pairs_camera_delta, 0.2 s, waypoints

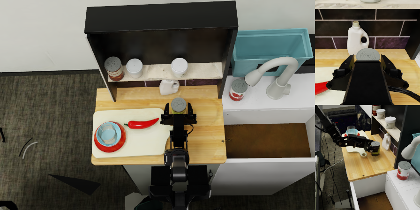R 61 9 959, 3 -74 67, 100 -2 -7, 54. Camera 937, -7 -39 -92

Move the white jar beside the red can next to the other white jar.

position x=-2 y=+2 z=-28 rotation rx=+0.0 ry=-0.2 rz=+0.2 grip=+1
